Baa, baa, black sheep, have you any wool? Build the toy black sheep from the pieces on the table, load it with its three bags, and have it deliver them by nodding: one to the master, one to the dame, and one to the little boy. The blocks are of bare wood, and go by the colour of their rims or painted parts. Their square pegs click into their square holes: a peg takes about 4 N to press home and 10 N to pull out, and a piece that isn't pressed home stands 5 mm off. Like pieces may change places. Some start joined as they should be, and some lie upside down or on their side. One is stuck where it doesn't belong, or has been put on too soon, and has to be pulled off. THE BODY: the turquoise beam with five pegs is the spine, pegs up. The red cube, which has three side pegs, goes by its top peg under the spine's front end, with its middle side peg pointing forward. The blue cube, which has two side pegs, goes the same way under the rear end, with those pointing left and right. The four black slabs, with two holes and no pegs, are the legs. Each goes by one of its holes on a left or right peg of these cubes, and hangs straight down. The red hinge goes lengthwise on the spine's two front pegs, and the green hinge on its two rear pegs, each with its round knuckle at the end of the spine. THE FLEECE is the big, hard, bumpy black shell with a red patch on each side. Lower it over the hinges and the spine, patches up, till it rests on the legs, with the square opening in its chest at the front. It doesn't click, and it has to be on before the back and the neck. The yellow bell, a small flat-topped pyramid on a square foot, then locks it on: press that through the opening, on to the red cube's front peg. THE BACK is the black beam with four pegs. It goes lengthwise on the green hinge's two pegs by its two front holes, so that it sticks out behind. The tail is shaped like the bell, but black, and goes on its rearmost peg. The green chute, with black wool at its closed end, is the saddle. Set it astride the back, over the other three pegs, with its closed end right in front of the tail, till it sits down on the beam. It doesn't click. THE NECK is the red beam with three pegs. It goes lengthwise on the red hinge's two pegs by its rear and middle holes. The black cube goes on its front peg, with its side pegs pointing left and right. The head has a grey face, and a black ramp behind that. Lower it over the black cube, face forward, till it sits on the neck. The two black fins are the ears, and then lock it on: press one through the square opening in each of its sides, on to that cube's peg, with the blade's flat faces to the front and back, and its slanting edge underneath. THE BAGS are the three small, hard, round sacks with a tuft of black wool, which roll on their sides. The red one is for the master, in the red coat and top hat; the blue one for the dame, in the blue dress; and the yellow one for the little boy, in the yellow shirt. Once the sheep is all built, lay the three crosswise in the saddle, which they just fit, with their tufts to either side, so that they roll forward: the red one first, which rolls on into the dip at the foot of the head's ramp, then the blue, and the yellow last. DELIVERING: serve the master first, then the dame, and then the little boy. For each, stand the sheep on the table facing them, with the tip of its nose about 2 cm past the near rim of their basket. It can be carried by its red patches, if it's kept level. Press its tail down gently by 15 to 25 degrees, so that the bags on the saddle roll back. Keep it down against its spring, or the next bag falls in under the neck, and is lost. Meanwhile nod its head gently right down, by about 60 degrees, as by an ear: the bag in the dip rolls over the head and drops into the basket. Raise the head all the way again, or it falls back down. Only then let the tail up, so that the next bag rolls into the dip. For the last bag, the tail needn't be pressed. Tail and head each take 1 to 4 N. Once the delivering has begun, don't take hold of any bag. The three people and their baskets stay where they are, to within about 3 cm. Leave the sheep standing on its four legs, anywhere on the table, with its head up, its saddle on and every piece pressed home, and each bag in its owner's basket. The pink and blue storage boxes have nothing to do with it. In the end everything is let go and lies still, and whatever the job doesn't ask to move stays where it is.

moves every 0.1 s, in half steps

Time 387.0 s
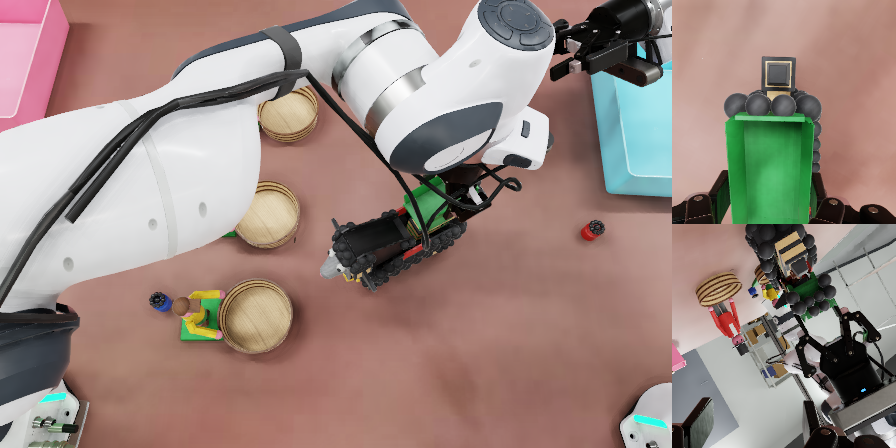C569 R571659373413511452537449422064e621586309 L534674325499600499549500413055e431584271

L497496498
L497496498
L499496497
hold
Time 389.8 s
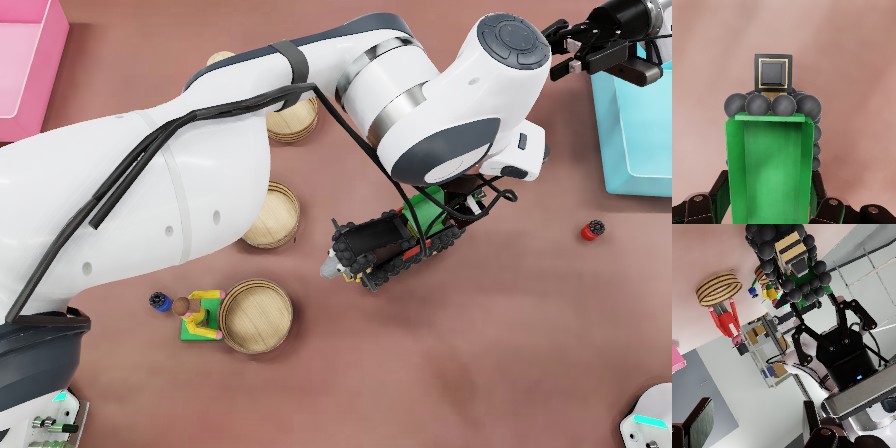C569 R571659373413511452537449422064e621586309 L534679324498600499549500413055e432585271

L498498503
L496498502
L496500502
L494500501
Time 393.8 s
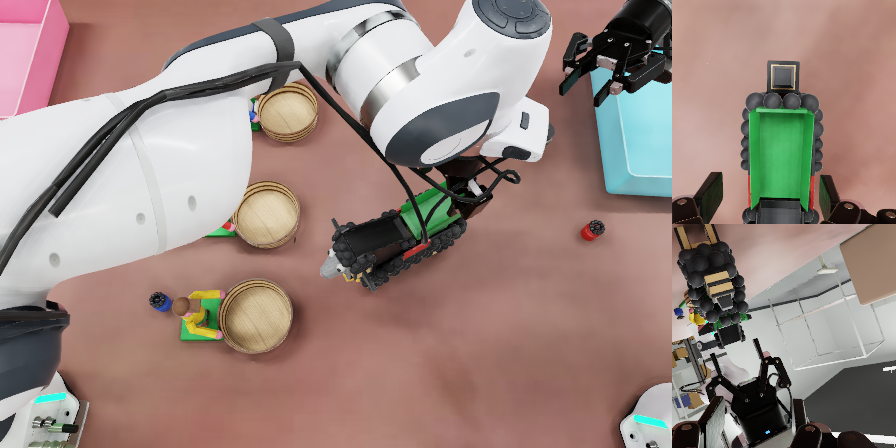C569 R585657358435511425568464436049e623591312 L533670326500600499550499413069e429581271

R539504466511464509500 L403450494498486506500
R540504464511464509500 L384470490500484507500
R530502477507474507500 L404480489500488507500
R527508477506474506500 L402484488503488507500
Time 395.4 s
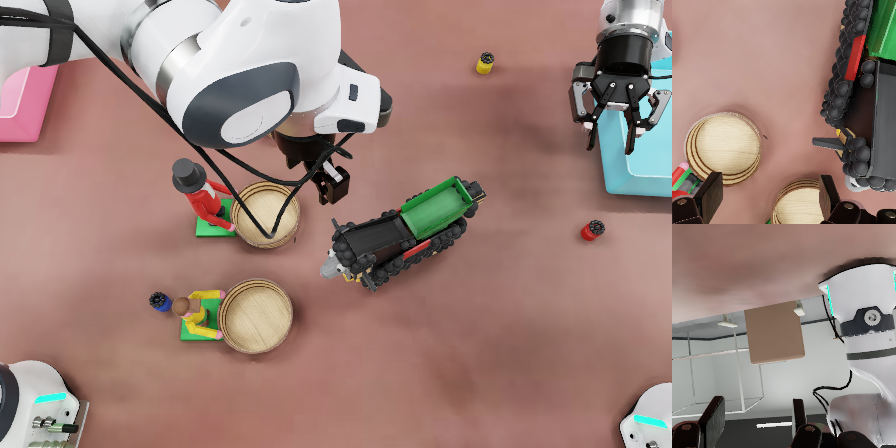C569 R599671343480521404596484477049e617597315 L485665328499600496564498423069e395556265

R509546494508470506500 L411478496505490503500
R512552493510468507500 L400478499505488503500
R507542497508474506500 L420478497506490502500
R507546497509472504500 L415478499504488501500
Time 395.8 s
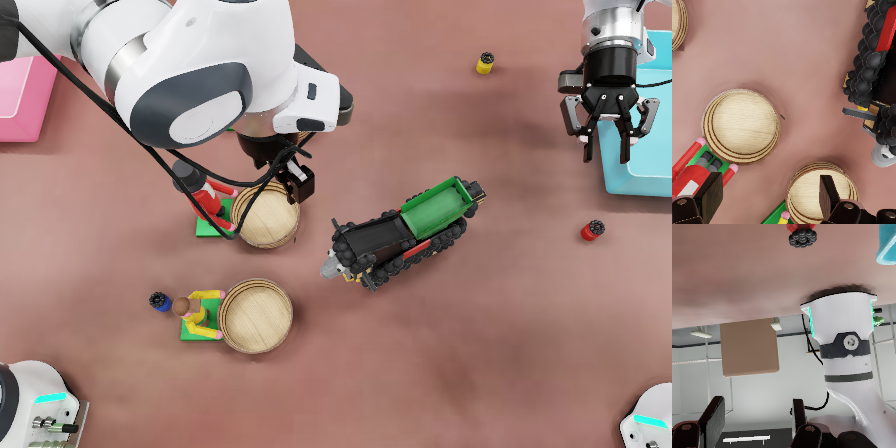C569 R601677342492525403599488489049e614598315 L474665328498600497567499425069e386554264

R508550496511468505500 L411476501504488501500
R509552494511468505500 L408478504504488501500
R508564491512462508500 L413478505504490501500
R512574486513456509500 L423476504504490501500
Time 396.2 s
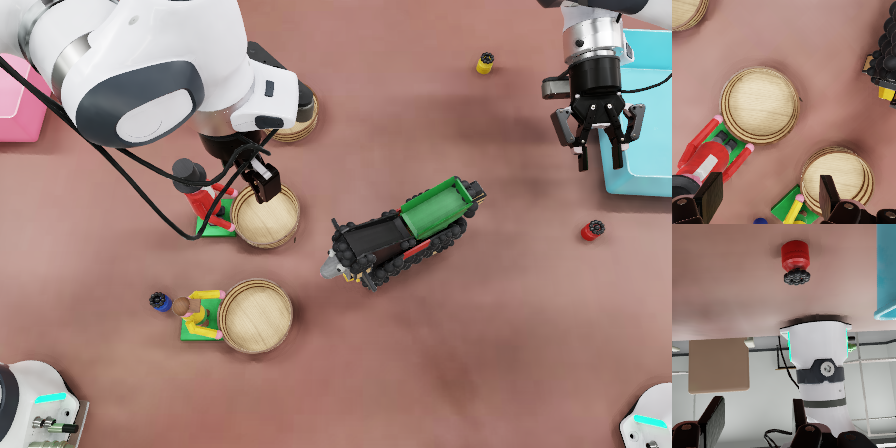C569 R602685342507531405600492504049e610600315 L462665328499600496569498428069e377552263

R514584483514450512500 L448478502504492501500e446494481
R514586478514448512500 L469478503506494502500e463496483
R513582477514450512500 L483480503506496502500
R512572479513454509500 L492482504508496503500
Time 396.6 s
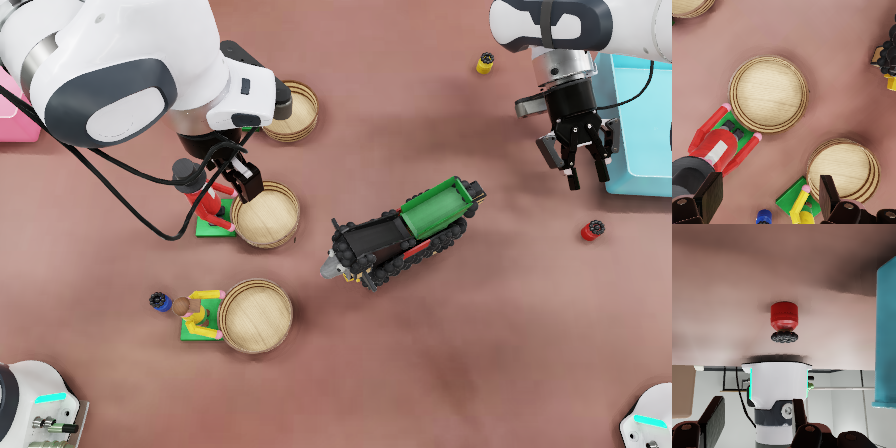C569 R604699341528540412596497529049e604600313 L458664327500600496571497429069e372551262

R512552482512464508500 L494482506508496503500
R512538482510470507500e490470479 L494482506506496502500
R514526483508476506500e497466479 L492482504506496502500
R512518482508480506500 L492486504
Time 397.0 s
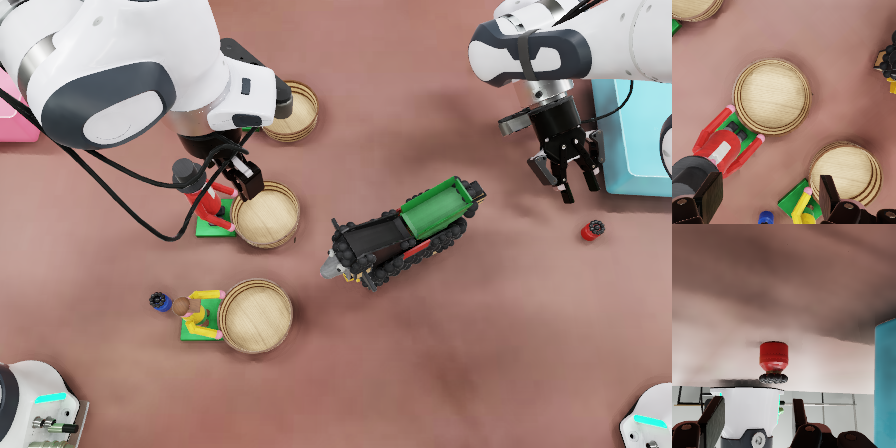C569 R605707340540544420590498543049e601599311 L458663328499600499571500430069e372551262

R512512482506482506500 L492490502
R512508482506484506500 L494498498
R509504482505488503500 L495502497
R508504484505488503500 L498504496
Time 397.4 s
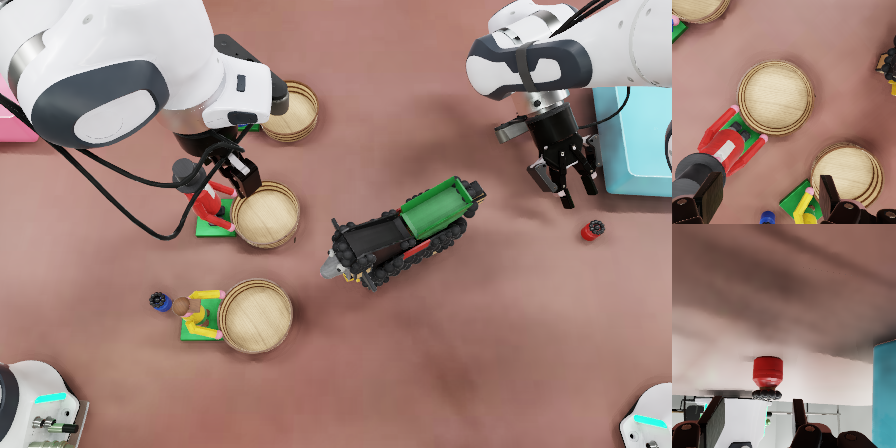C569 R606711340543547423587499549049e601598310 L457662328499600500572500431069e370551261

R507504483506488502500
R507506483506486502500
R507502483504488501500
R506496484502492501500
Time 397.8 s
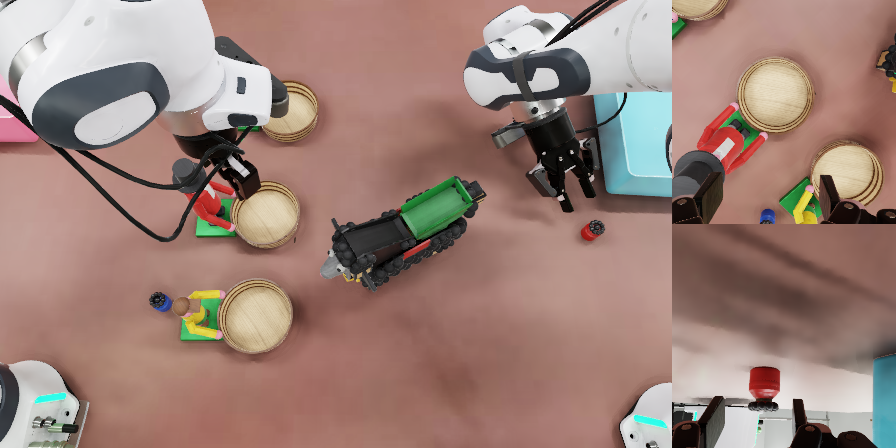C569 R606713339547549426585499553049e600597309 L457662328499600499572500431069e370551261

R504490486
R505490489
R507490490
R507490490
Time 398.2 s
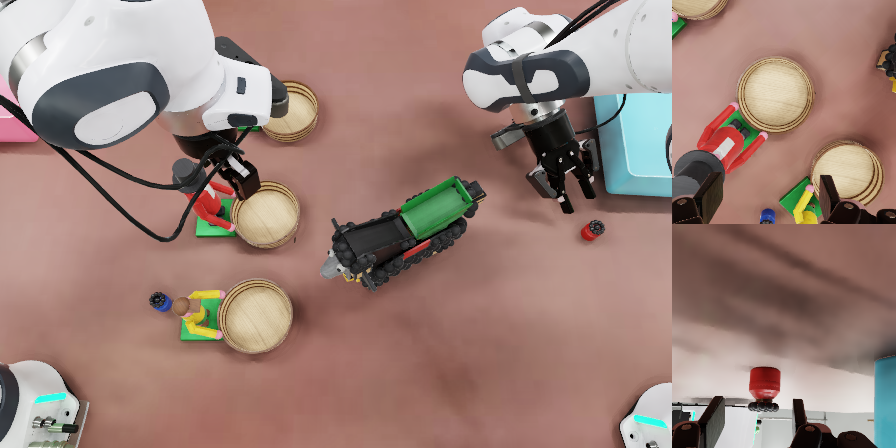C569 R606713339547549427584500554049e600596309 L457662328499600499572500431069e370551261

R505490489
R504492491
R502494494
hold
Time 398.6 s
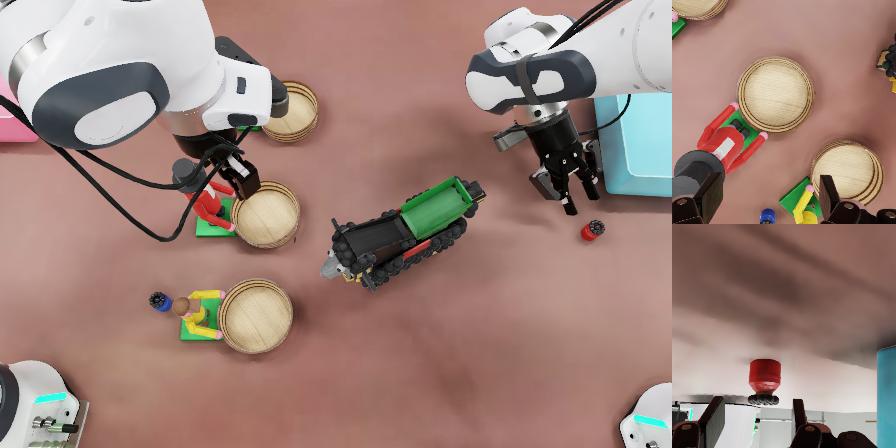C569 R607711337548550427584500555049e600594308 L457662328499600499572500431069e370551261

hold
R501504503
R501504503
R501504503
R501504503
R501504503
R501504503
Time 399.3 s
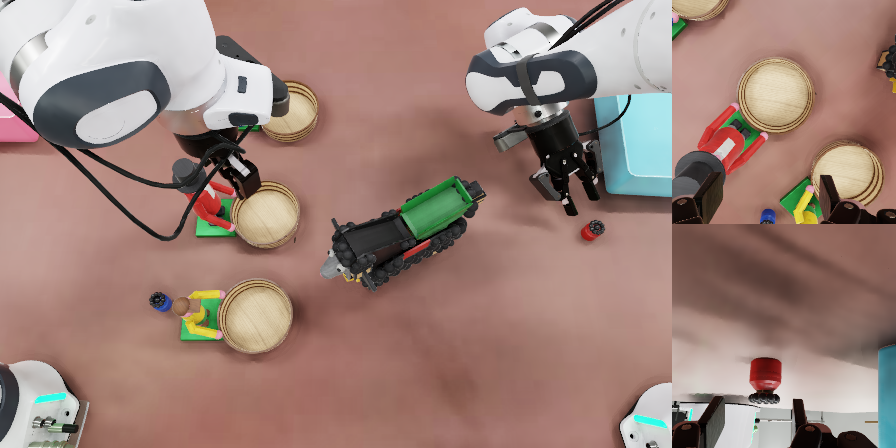C569 R607711337548550427584500555049e600594307 L457662328499600499572501431069e371551261

R501504503
R501504503
R501504503
R501504503
R499504504
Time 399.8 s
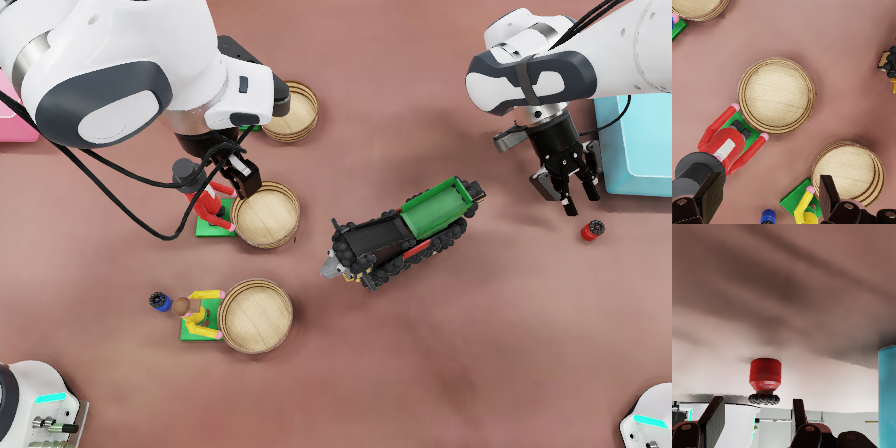C569 R607711337548550427584500555049e600594307 L457662328498600499572501431069e371551261

R499502504
R499502504
R497500505
R497500505
R497500505
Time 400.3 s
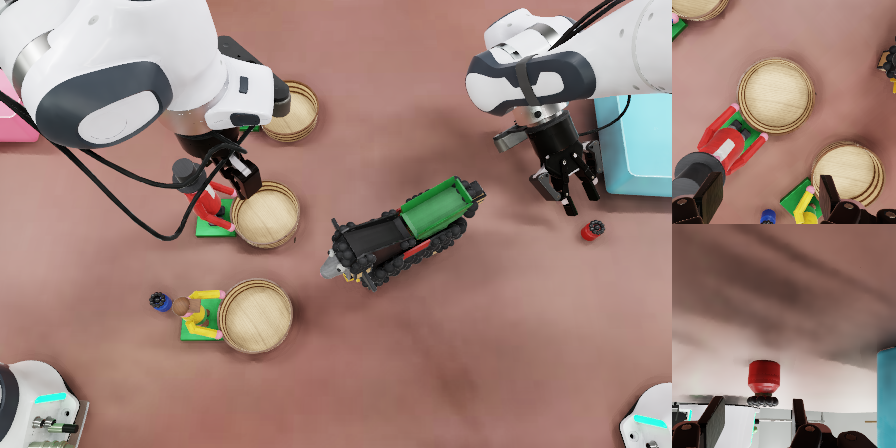C569 R607712337548550428584499555049e600594308 L457662328498600499572501430069e371551261

hold
hold
hold
R499496497
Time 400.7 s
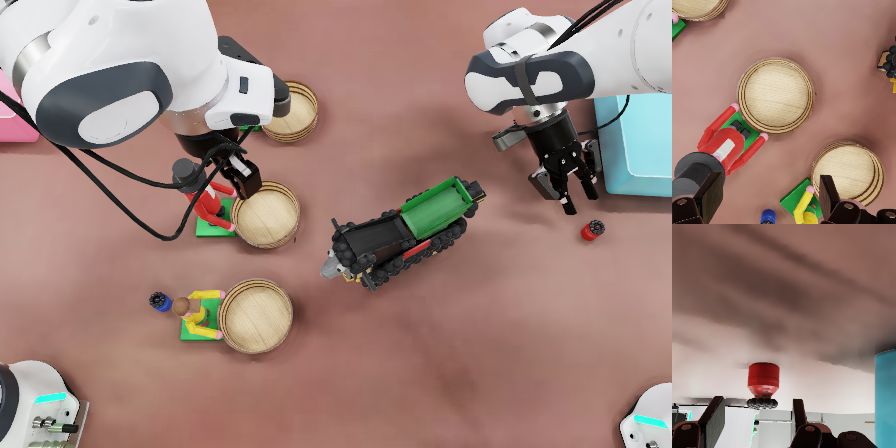C569 R607712338548550428584499555049e600595308 L457662328498600499572501430069e371551261

R499496497
R499496497
R501502496498502499500
R502506497498506499500
R510516485
R517524471
R522532459
R524536449
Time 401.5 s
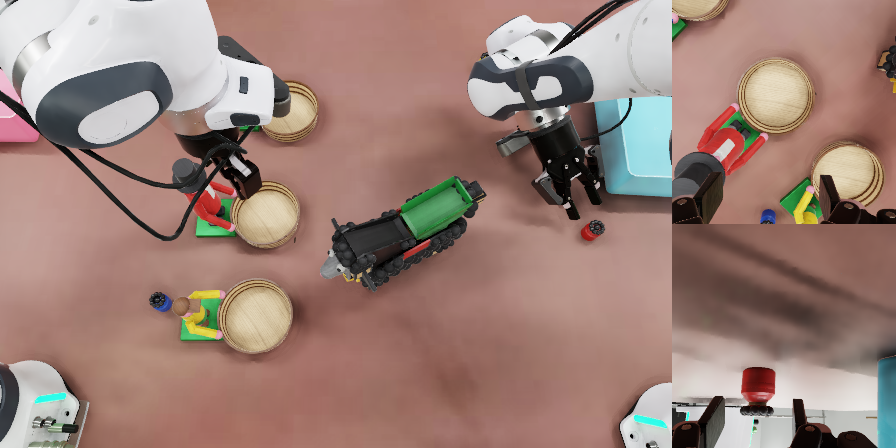C569 R609715335548548426584499554049e600596308 L457662328498600499572501430069e371551261

R522530452
R516522458
R509512468
R507506476505504503500
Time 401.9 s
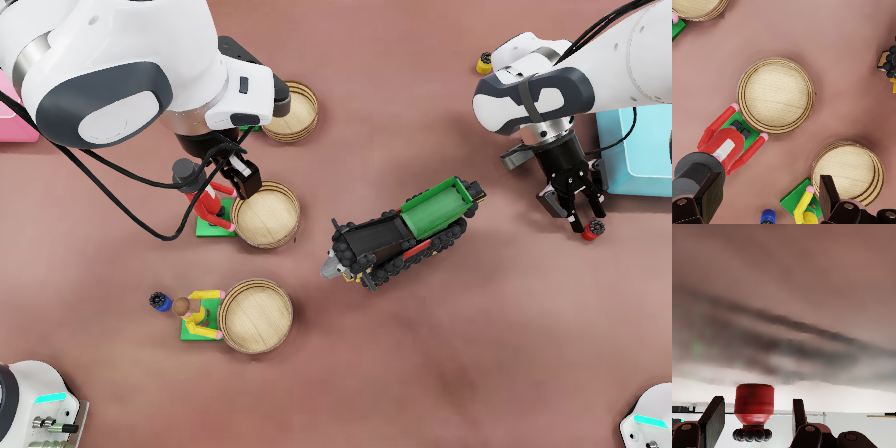C569 R612718331548547426584499554049e600596308 L457662328498600499572501430069e371551261

R503502481505504503500
R502500482505504503500
R501498484505504503500
R501498484505504503500
R501498484505504503493
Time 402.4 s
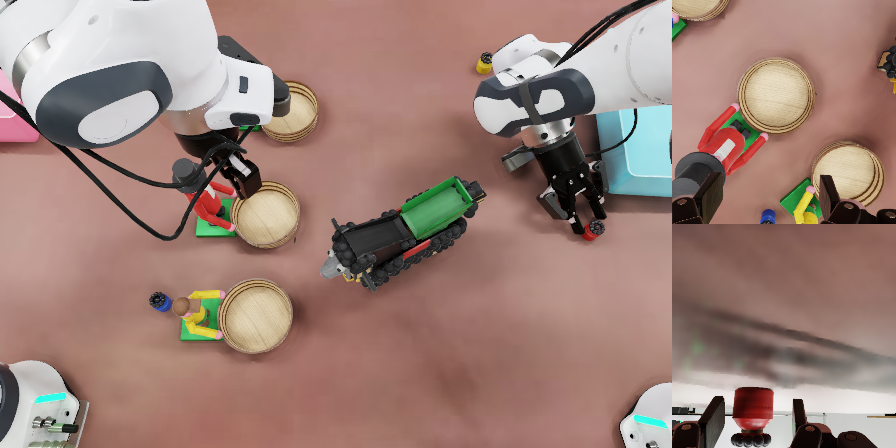C569 R612719331548547426584499554049e600595308 L457662328498600499572501431069e371551261

R501498484505504503493
R499494483503504502494
R498492484
R496494488
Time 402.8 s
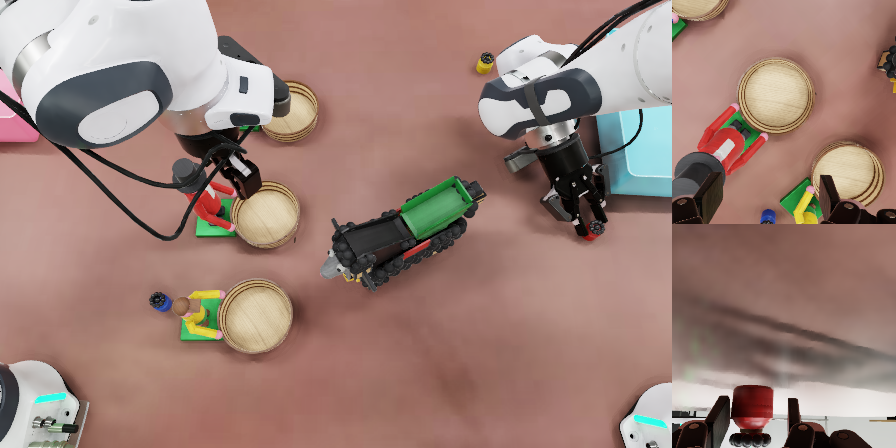C569 R613719330547549426585499553043e601593307 L457662328498600499572501431069e371551261

R496498492
R493502496
R494504498
R493506500
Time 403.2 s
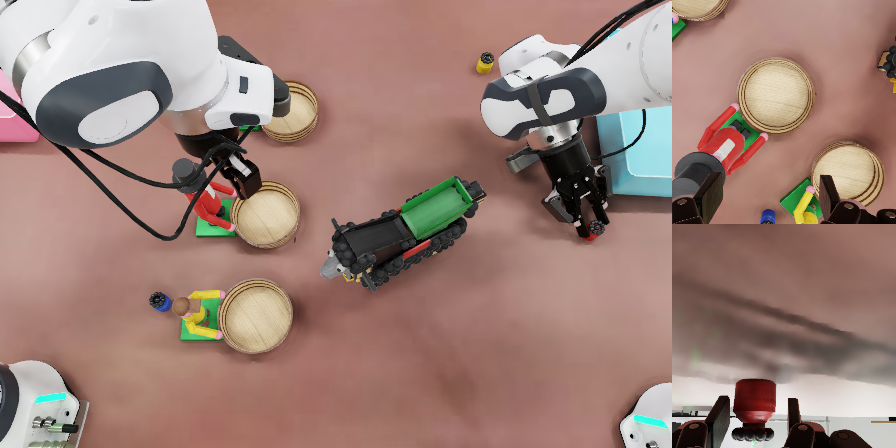C569 R613718329546549426585499553043e601592307 L457662328498600499572501431069e371551261

R494506501
R496506502
R498504503
R499504504500500500460
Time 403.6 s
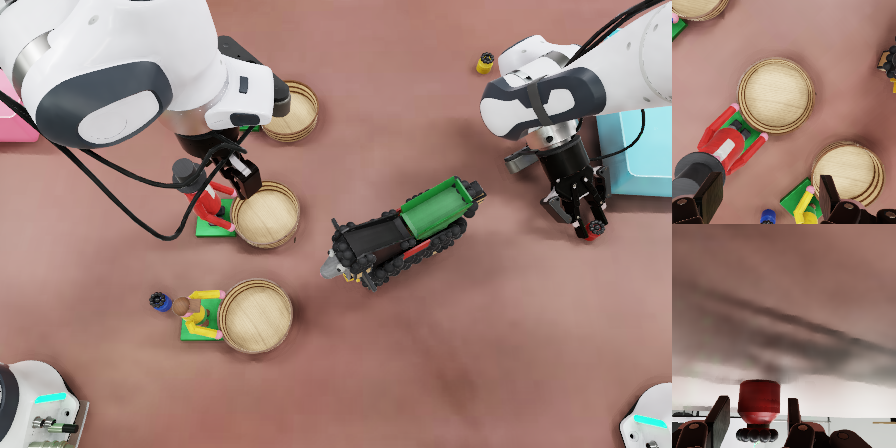C569 R612718328546549426585499552043e601592307 L457662328498600499572501431069e371551261

R499504504500500500460
R499504504500500500460
R499504502500500500471
R499504502500498500472
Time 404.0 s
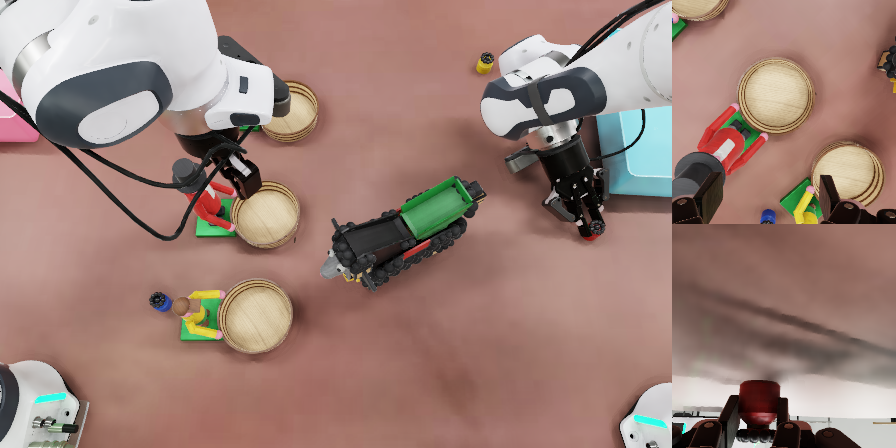C569 R613718328546549426585499552029e601592307 L457662328498600499572501431069e371551261

R499504502500498500472
R499504502
R501504503
R501504503
R501504503
R501504503
R501504503
R501504503
R501504503
R501494503
R501484503
R498456506503500502490
R497428508509500504490
R479398517523500513490
R463374523534500520490
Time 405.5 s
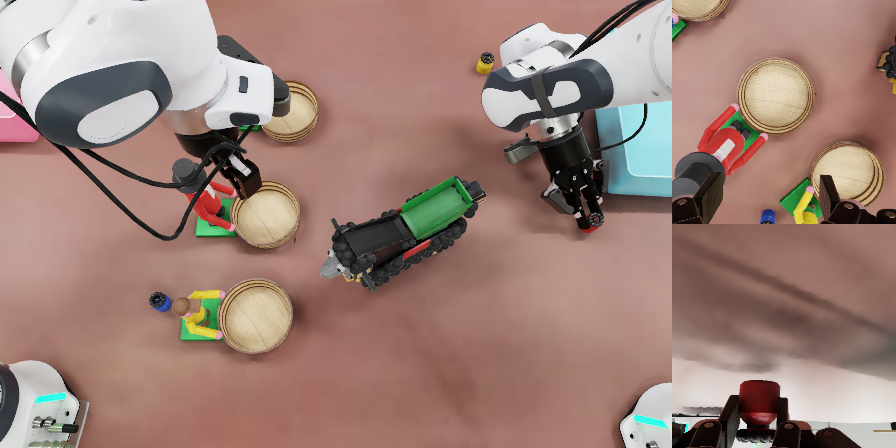C569 R610714333544555429585499553029e603588304 L457662328498600499572501431069e371551261

R436370513546500525490
R416376497549502528490
R408396475546504528490
R413414461541504525490
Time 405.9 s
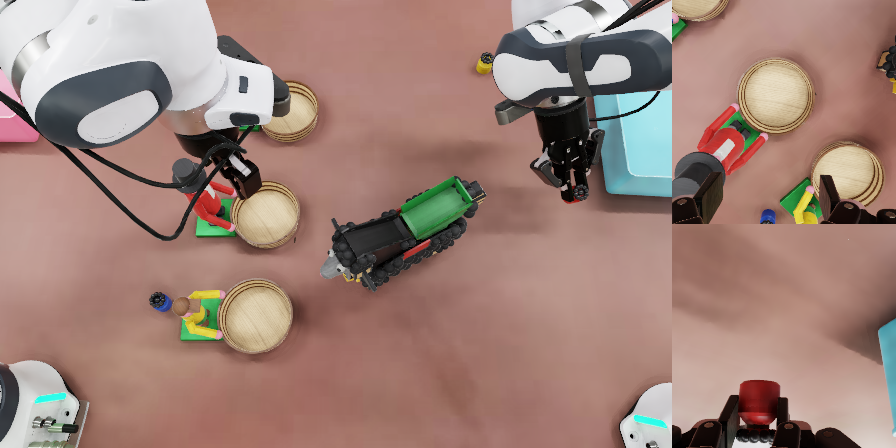C569 R596699338536575445585498553029e607572290 L457662328498600499572501431069e371551261

R432436457534504520490
R435440450536504522490
R432440443539504524490
R427432437543504529490
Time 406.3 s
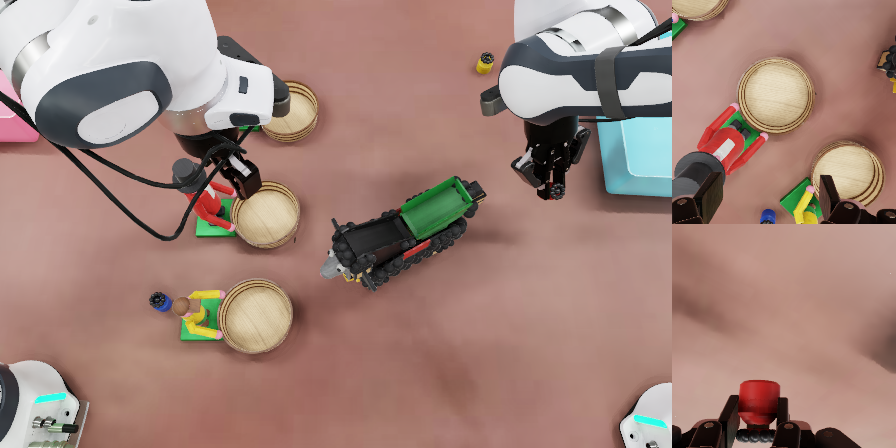C569 R583692336527588461586497552029e612563277 L457662328498600499572501431069e371551261

R424422430545504530490
R422416436547504531490
R421416443547504531490
R424424452545504530490
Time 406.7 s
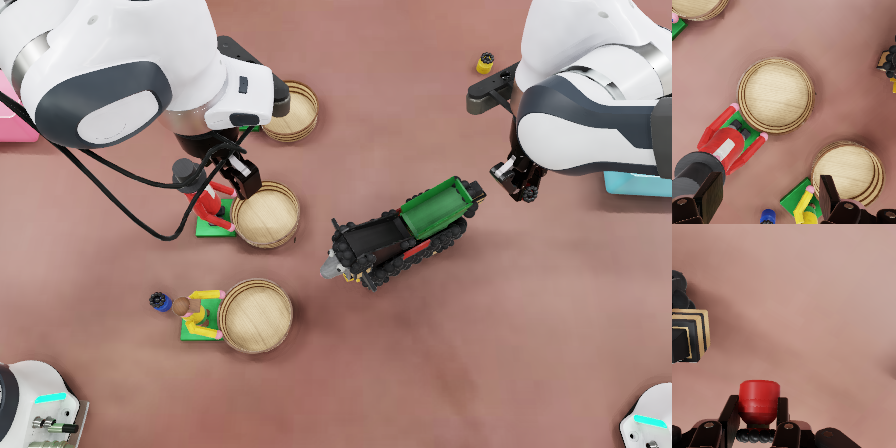C569 R568682332513598484586497550029e620556260 L457662328498600499572501431069e371551261

R429432458542504528490
R447446465533502522490
R451450470532502521490
R447450475534502520490
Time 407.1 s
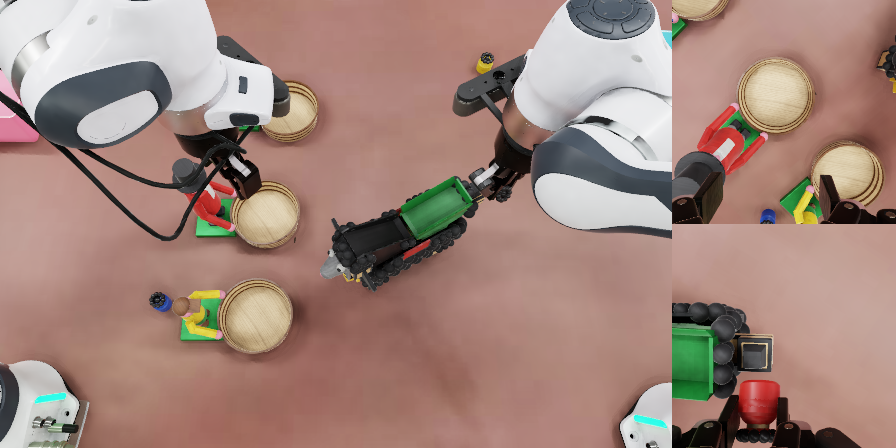C569 R555675329500600502587499549029e626554249 L457662328498600499572501431069e371551261

R455454477531502518490
R452450478534502518490
R451448480537500517490
R461452483534500513490
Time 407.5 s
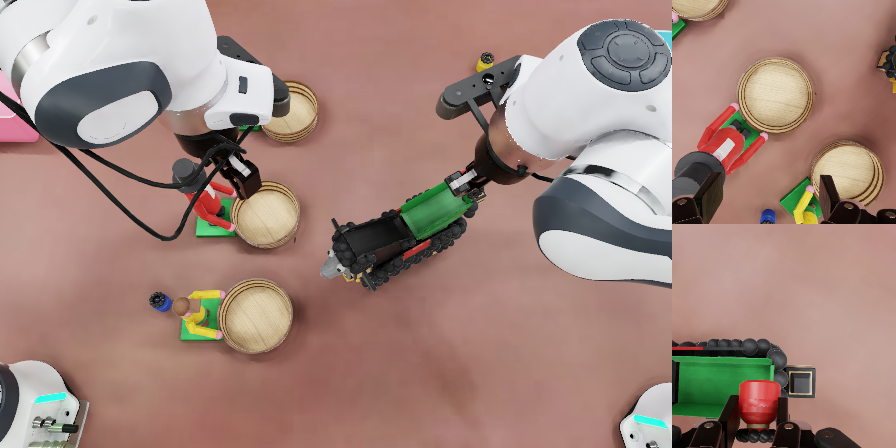C569 R543669328489598517588501548029e628553244 L457662328498600499572501431069e371551261

R456462483536500514490
R458470484536500514490
R460478488533502515490
R485500490528502512490
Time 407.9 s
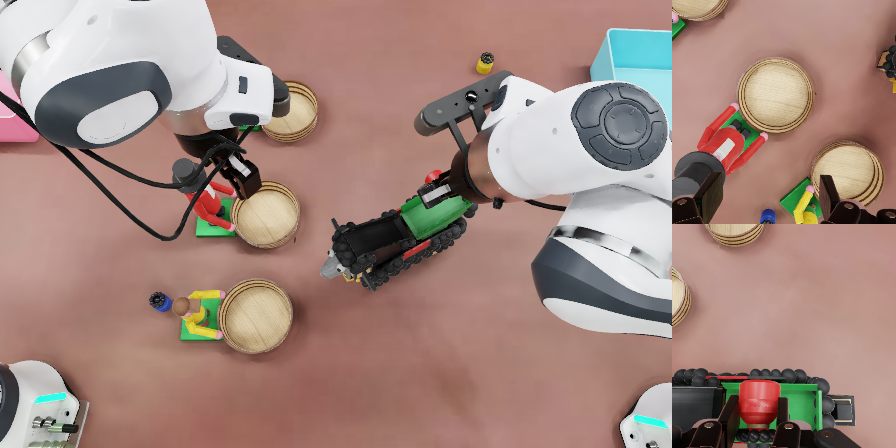C569 R532666326481593532588502547029e628553241 L457662328498600499572501431069e371551261

R507514497523502508490
R522524503518500505490
R527526503515500503490
R522524503513500502490
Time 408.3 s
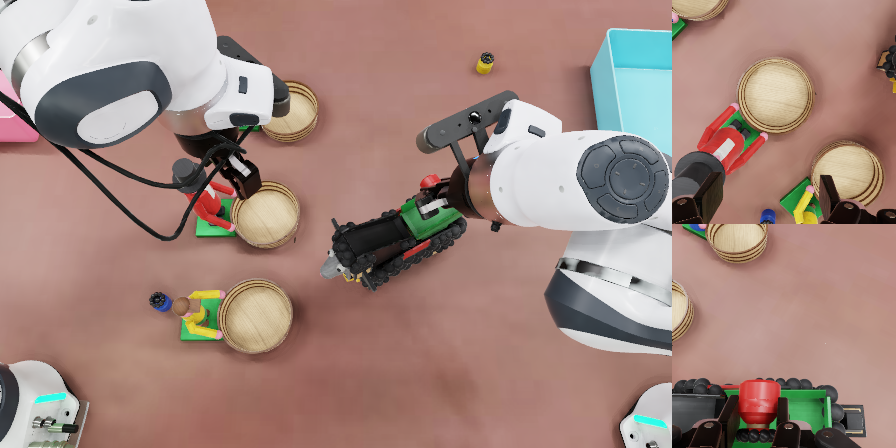C569 R532669326477589540588502547029e626554240 L457662328498600499572501431069e371551261

R518522502512500501490
R516518501509500501490
R516518501506500499490
R516518501
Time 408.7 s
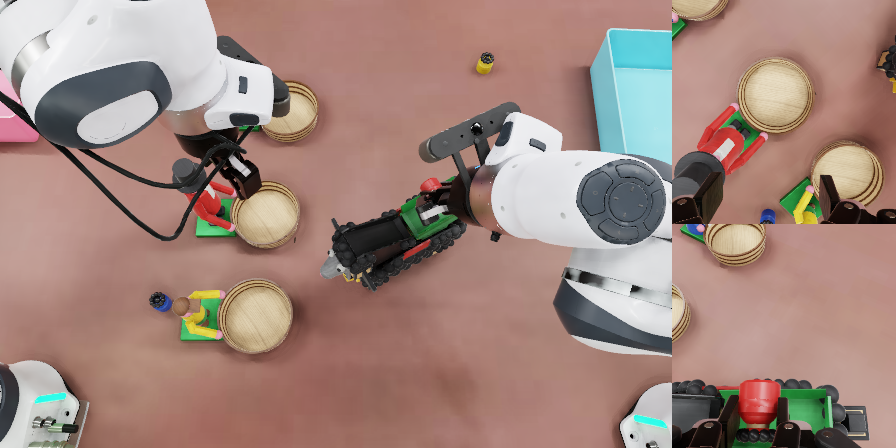C569 R532672326476587543588501547029e624554241 L457662328498600499572501431069e371551261

R514516500
R513512502
R513508502
R515504503
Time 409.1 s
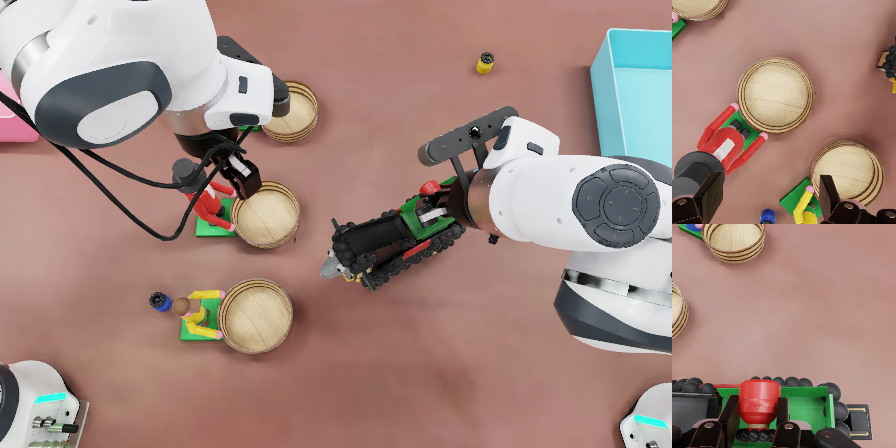C569 R532674326476587542589501546029e623554242 L457662328498600499572501431069e371551261

R515502503
R513500502
R513500502
R513500502
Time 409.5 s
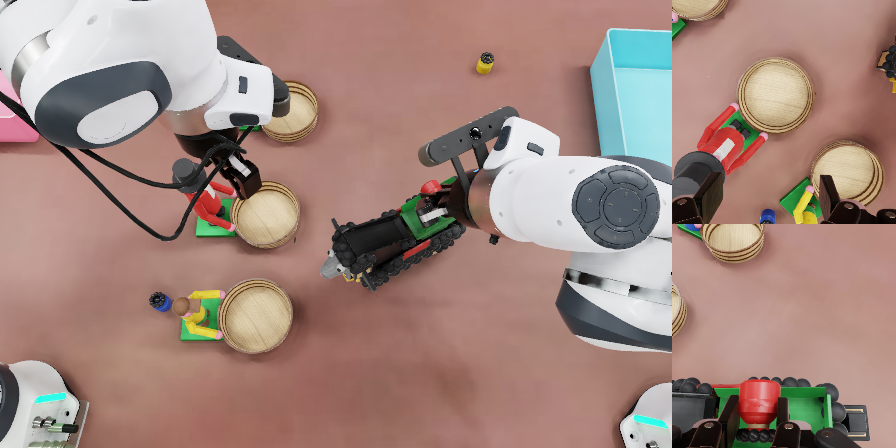C569 R533674326477587543588501547029e623554242 L457662328498600499572501431069e371551261

R512500501
R508498498
R506496499
R504494498
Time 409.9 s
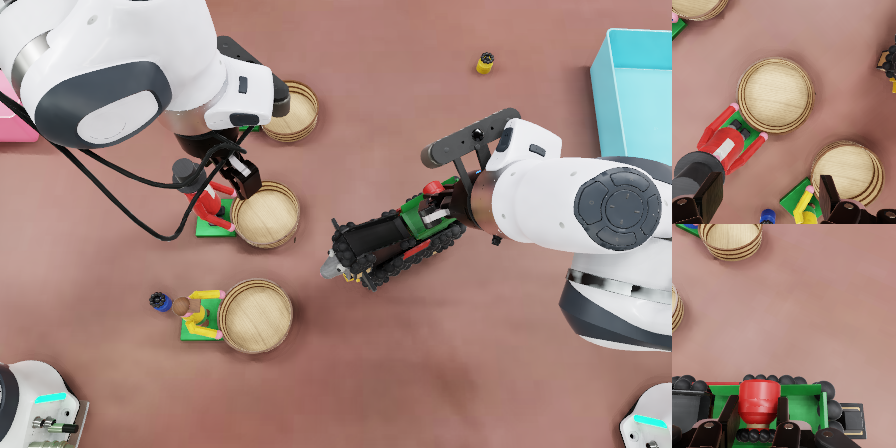C569 R534674326477587543588500547029e623554242 L457662328498600499572501431069e371551261

R503492499
R503492499
R503494499
R503494499
R503498499
hold
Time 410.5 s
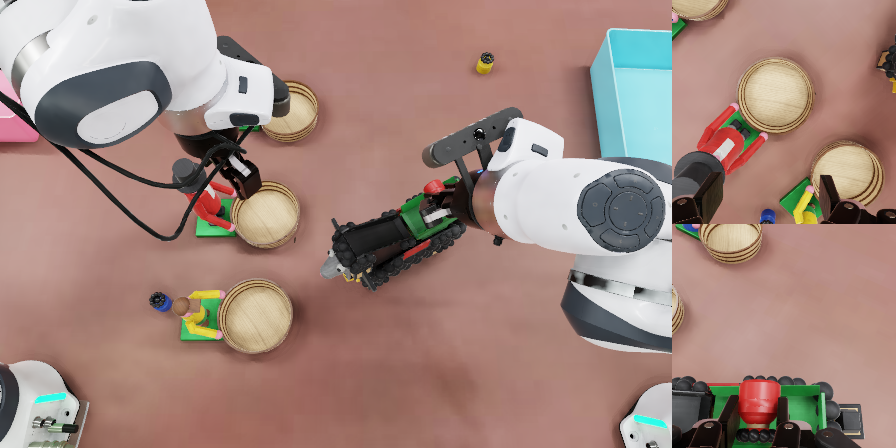C569 R534674326477587544588500547029e623554241 L457662328498600499572500431069e371551261

hold
hold
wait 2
R501506498
R502512497500498500490
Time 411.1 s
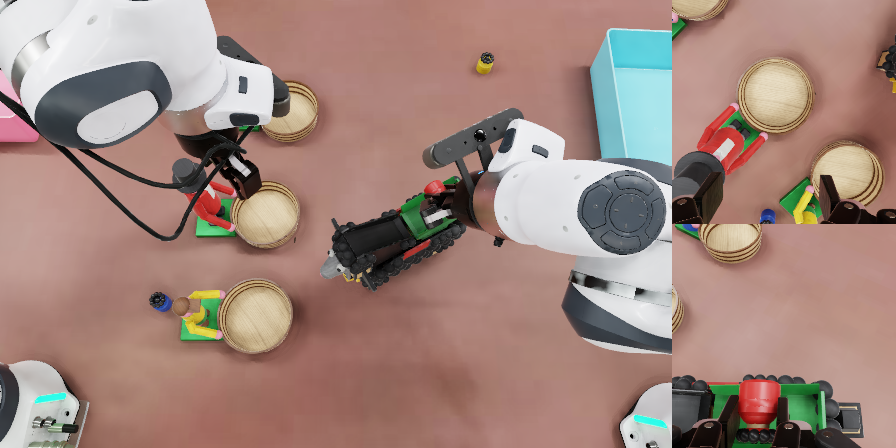C569 R534674326477587544588500547029e623554240 L457662328498600499572500431069e371551261

R503518495
R502522494499496502490
R498524496
R497524498
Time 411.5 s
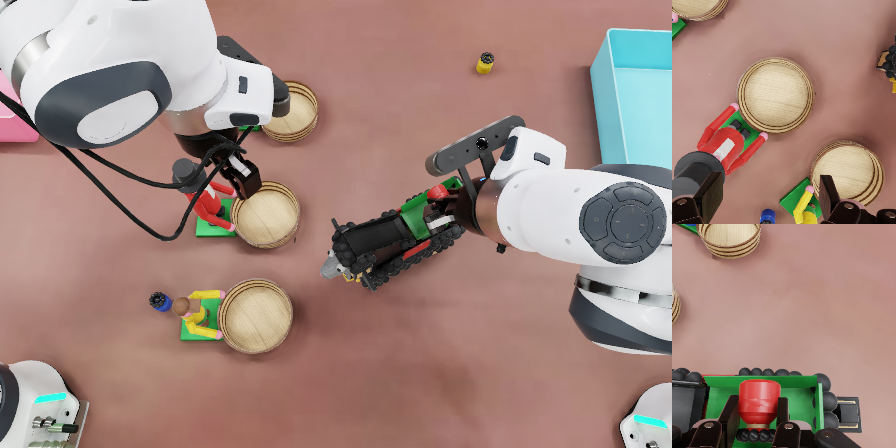C569 R535676325477586545588498548029e623554240 L457662328498600499572500431069e371551261

R493526500
R490526501
R487530501
R486532500495498504490
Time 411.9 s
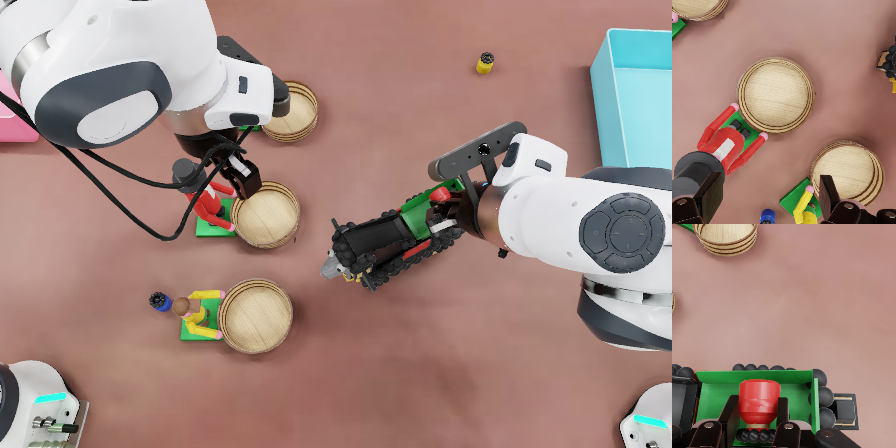C569 R537678325478586546588497548029e621554241 L457662328498600499572500431069e371551261

R483528501493498503490
R480522501493498503490
R477516502493498503490
R474512502495498504490
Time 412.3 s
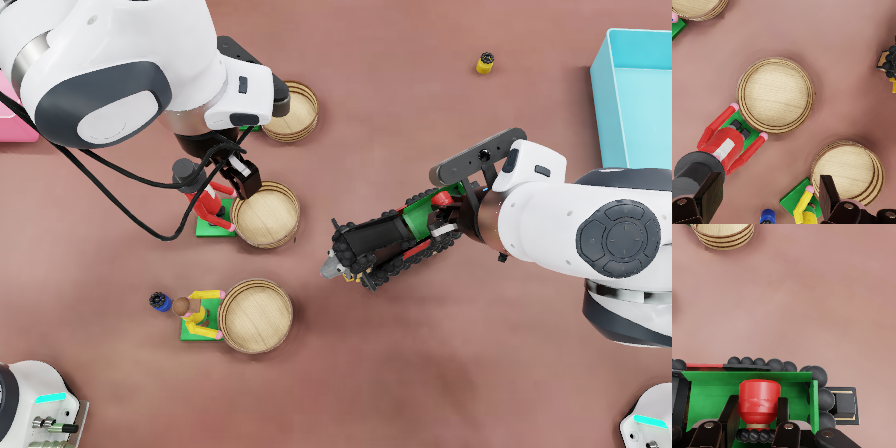C569 R538681324478586546588497547029e620554242 L457662328498600499572500431069e371551261

R473510504494498506490
R474508507494498506490
R474508507494496506490
R472508506494496506490
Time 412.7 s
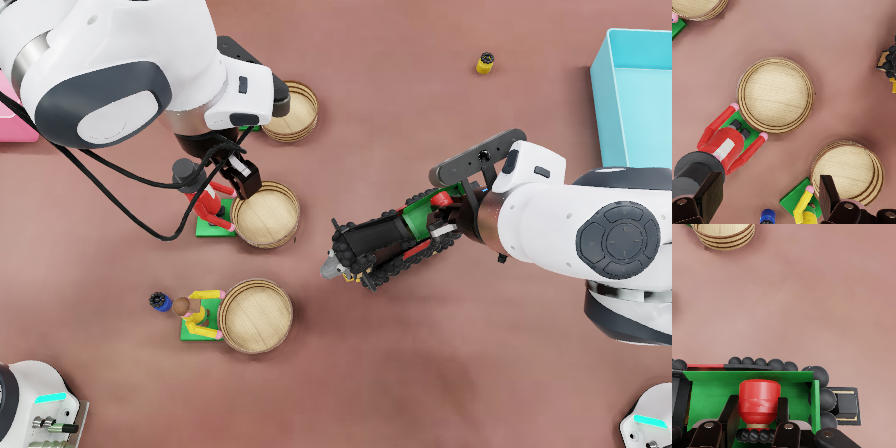C569 R537681325478586546588497548029e619554243 L457662328498600499572500431069e371551261

R475508505495498504490
R482508502493498503490
R490506501
R496502499
